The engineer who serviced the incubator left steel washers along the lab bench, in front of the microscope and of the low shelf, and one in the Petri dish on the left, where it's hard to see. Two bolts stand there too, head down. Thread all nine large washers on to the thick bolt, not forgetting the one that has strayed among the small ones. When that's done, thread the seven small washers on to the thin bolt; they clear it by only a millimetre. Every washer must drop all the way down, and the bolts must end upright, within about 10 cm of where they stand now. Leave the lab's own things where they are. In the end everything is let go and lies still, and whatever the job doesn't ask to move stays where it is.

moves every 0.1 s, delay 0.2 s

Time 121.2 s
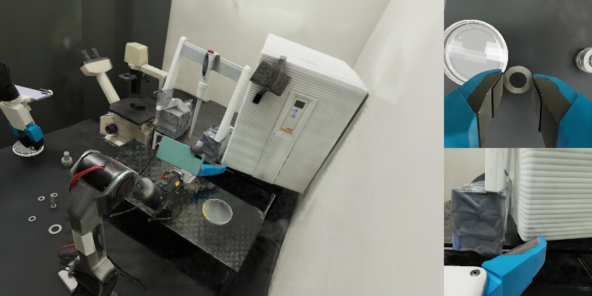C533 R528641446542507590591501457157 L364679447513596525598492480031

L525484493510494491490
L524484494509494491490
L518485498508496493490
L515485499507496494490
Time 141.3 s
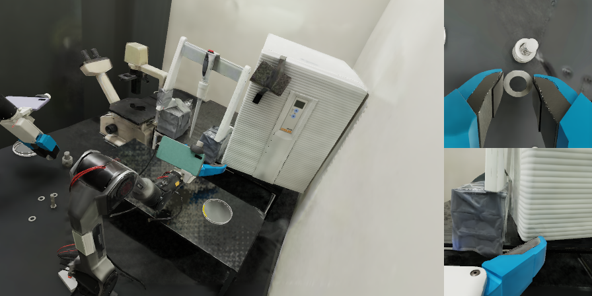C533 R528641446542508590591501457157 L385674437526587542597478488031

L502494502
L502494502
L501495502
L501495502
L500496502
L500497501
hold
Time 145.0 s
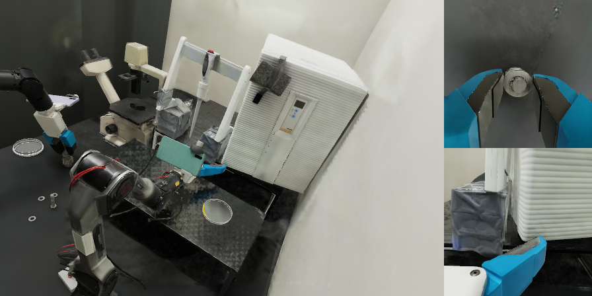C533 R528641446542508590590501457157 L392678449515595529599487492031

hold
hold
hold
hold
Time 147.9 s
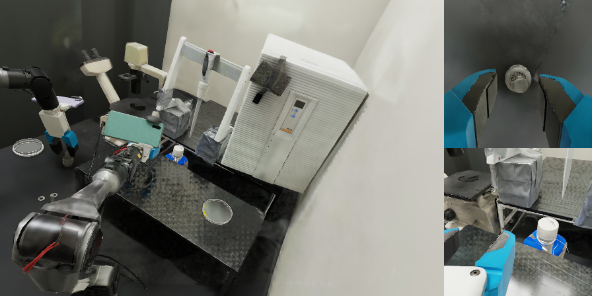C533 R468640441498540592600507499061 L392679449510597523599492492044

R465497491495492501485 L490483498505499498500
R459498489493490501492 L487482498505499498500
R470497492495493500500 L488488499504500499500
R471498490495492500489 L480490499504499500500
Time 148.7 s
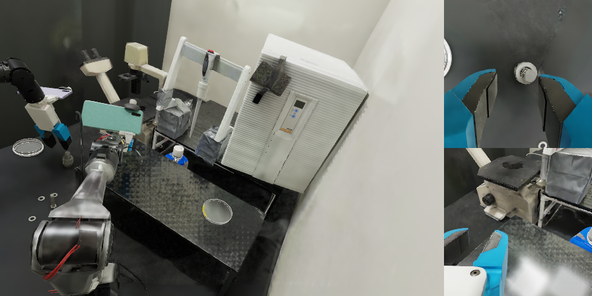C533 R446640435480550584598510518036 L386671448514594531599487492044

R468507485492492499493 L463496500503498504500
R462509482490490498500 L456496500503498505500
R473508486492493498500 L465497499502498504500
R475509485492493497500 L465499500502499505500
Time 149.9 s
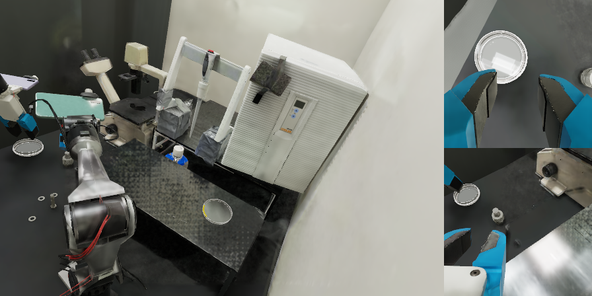C533 R413645418461571559589511545029 L353669450503593536600498499044

R475523470487491492500 L474505501497500502500
R479526470487492491500 L481506501496500501500
R481528469487492491500 L485506501496500501500
R485527472488493491500 L489505501496501501500
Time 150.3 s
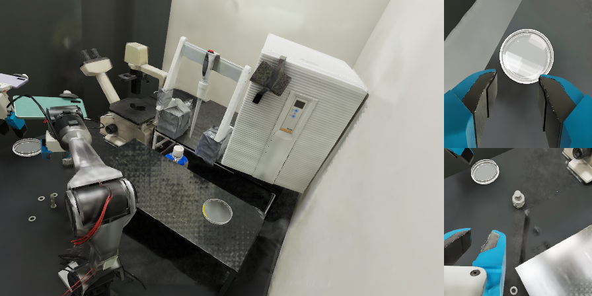C533 R403652409461580545584511554029 L343671450500594534600500500044

R489530472488493489500 L494503501
R490532470487493488500 L497501500
R493530472488494489500
R497533473488495488500
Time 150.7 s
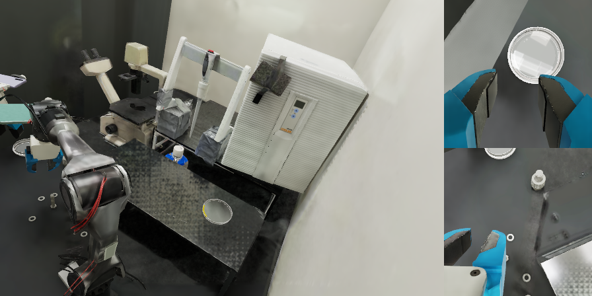C533 R397661401466589531579510560029 L341672451500595532600501499044

R500535472488496487500
R501532474489496488500
R506534475488497486500
R509533478489497486500
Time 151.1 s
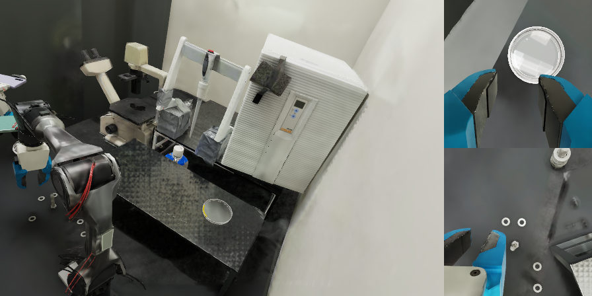C533 R395671392475595518576508564029 L341672451499595531600501499044

R510531479490498487500
R512527481491498488500
R512521485493499490500
R512517488494500491500
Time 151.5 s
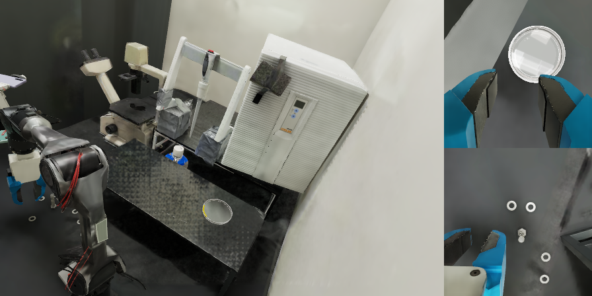C533 R396681386486599507575506566029 L341672451499595531600501499044

R511514490495500492500
R510511491496500493500
R510509492496500494500
R511508493497500494500
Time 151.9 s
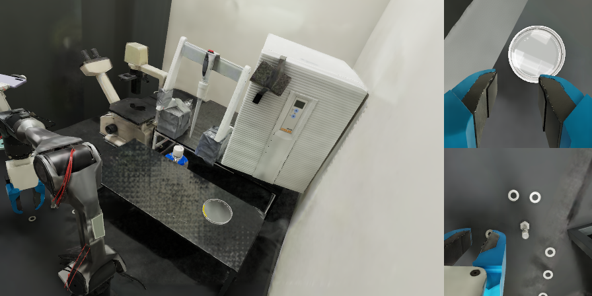C533 R397685383492600503575504566029 L341672451499595531600501499044

R511508493497500494500
R511509493496500494500
R511508494497500494500
R510505495497500495500
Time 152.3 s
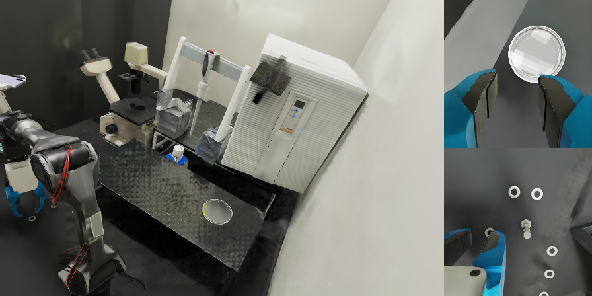C533 R397687382494600501575504566029 L341672451499595531600501499044

R509502496498500496500
R508501497498500496500
R508501497499500497500
R508501496499500497500
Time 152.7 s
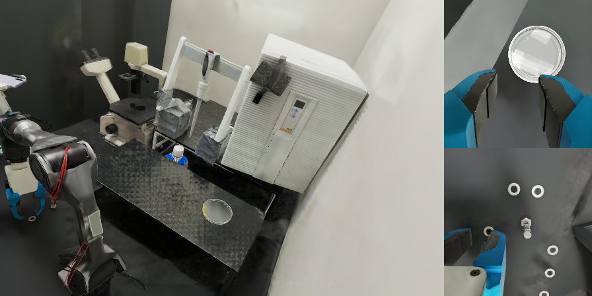C533 R398688382496600500575503566029 L341672451499595531600501499044

R508501497499500497500
R506501497
R504501498
hold
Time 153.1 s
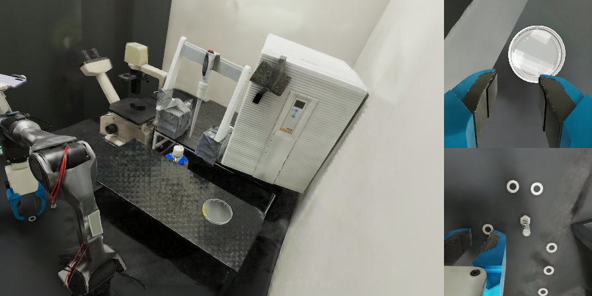C533 R400688381499600499575502566029 L341672451499595531600501499044

hold
hold
R497505503
R495509506
R495508506
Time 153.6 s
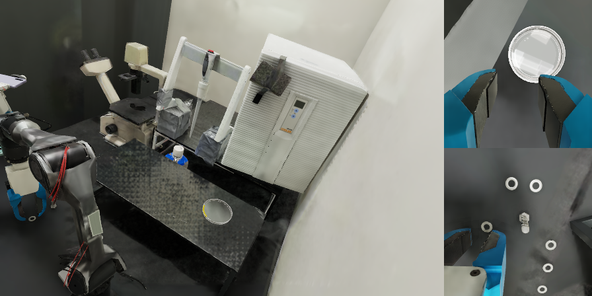C533 R400689381500600498575502566029 L341672451499595531600501499044

R494507508
R492507509
R492506509
R493505508
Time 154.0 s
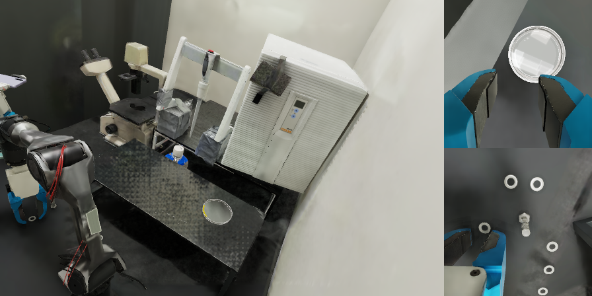C533 R400692380502600497575501566029 L341672451499595531600501499044

R495504506
R496504505
R497505504
R499506503
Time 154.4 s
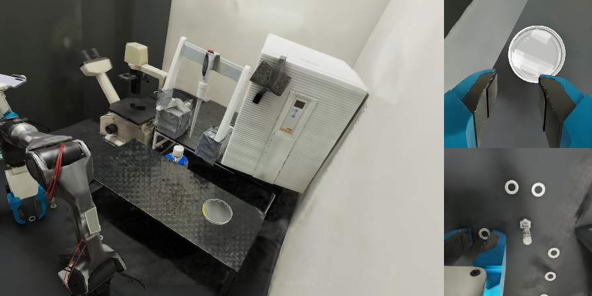C533 R399694382500600497575501566029 L341672451499595531600501499044

R500507503
R500506503
R500506502
R500506502
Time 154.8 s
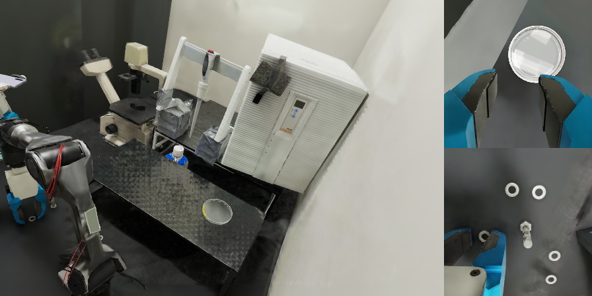C533 R398694382500600498575501567029 L341672451499595531600501499044

R500507502
R500507503
R500507503
R500507503
R500507502
R500507502
R500507502
R500507502
R500507502
R500507502
R500507503
R500507503
R500506502
R500507503
R500503503
R500498502
R500497502
R500496502
R502496502
R504496501
R504497501
R504499501
R504501501
R504502501
R504503501
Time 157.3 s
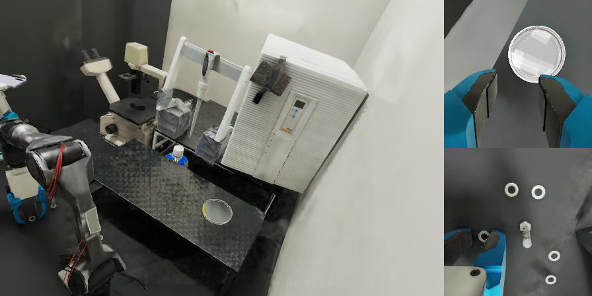C533 R398694382499600498575502566029 L341672451499595531600501499044

R504504501
R504505501
R503505501
R504505501499500499492
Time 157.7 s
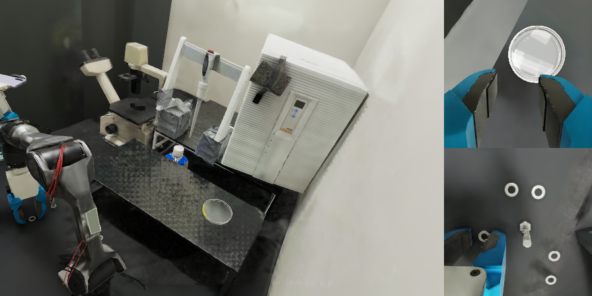C533 R398694382499600499575502566029 L341672451499595531600501499044

R504505501499500499492
R502505500499500500490
R501505498499499500494
R500504497499500500491
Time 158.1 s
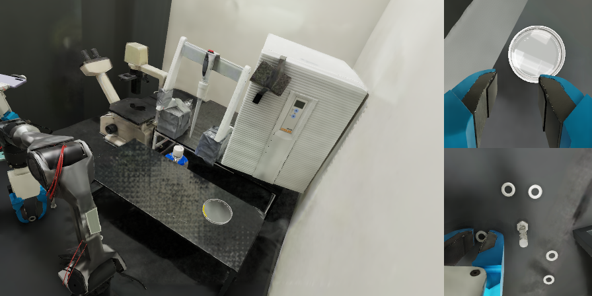C533 R399694383499600499575501566020 L341672451499595531600501499044

R499504497499500500493
R499504497499500500492
R499504497499500500492
R499501497
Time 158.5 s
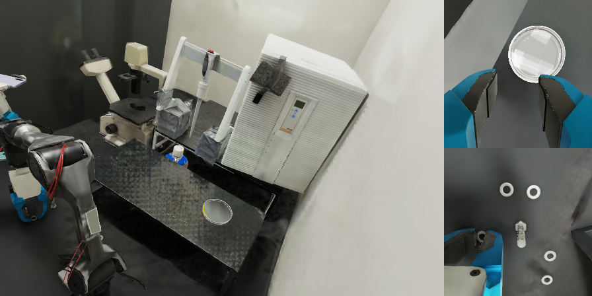C533 R400694383500600499575501566016 L341672451499595531600501499044

R499499497
R499497497
R499495497500500501490
R500490497502500502490
R500485498503500504490
R501476499507501507490
